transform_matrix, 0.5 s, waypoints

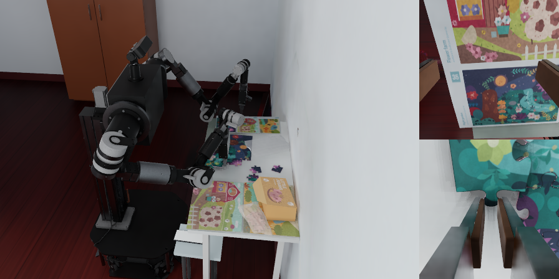R 412 20 28, 5 0 -100, 3 100 0, 9. L 479 468 90, -2 -1 -100, -3 -100 1, 74. Camera 495 -1559 1255, -8 82 -56, 99 10 0
right matrix: -0.998 0.030 0.054 0.412 0.030 1.000 -0.005 0.020 -0.054 -0.003 -0.999 0.028; gripper: 0.009
left matrix: 0.999 -0.027 -0.017 0.479 -0.027 -1.000 -0.008 0.468 -0.017 0.009 -1.000 0.090; gripper: 0.074

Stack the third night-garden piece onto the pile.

right matrix: -0.989 0.034 0.146 0.536 0.035 0.999 0.007 -0.031 -0.145 0.012 -0.989 0.033; gripper: 0.004
